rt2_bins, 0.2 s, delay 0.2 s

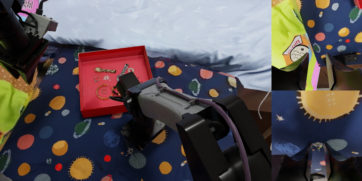R 214 -33 13, 0 1 -100, -66 -75 -1, 24. L 298 258 203, 12 2 -99, -33 -94 -6, 35. Camera -47 -71 708, 55 7 -83, 12 -99 0

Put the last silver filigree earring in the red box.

0 129 128 153 128 129 132 255 128 128 128 128 128 128 152
